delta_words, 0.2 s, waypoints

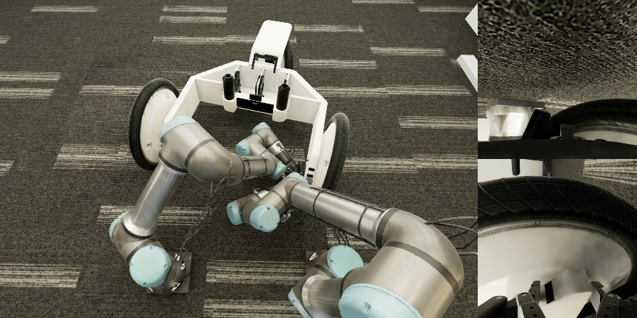R 261 860 389, 88 20 44, -18 98 -9, 60. L 283 995 452, 60 32 -74, 78 1 63, 0. Camera 1076, 1 86 50, 100 -1 0

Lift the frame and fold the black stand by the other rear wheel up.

R left 2 up 3 away 3 tipaway 1 close 39 L left 4 up 18 near 18 cw 5 open 1
